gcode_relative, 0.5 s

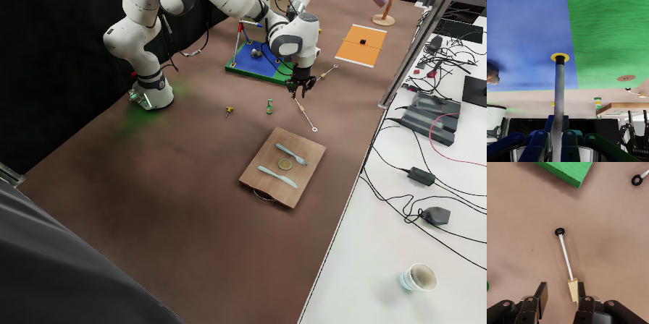R 615 -227 76, 4 5 -100, 80 59 6, 37. L 383 33 122, 2 -86 -51, 100 2 0, 12. Camera 880 -1118 845, -31 47 -83, 85 52 -2

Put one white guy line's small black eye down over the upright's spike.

T1 G91 G1 X23.7 Y-10.0 Z-25.5 A-2.6 B2.1 C11.8 S37.3
T2 G91 G1 X0.0 Y0.0 Z0.0 A0.0 B0.0 C0.0 S0.0
